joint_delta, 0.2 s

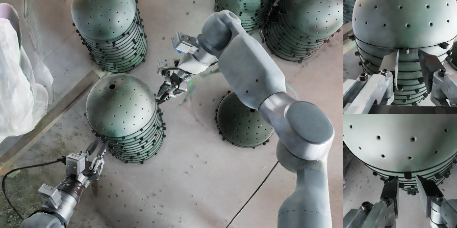R joints 6 89 -63 34 32 -11 -81, 463 108 253, -46 46 -76, 88 31 -35, 24. L joints 120 -68 -36 -118 -32 -5 8, 300 240 271, 89 -22 -39, -13 -96 25, 25. Camera 145 10 1332, 25 5 -97, 19 -98 0

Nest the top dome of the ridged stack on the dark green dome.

R498507499491499503501497 L492502501504499506499496
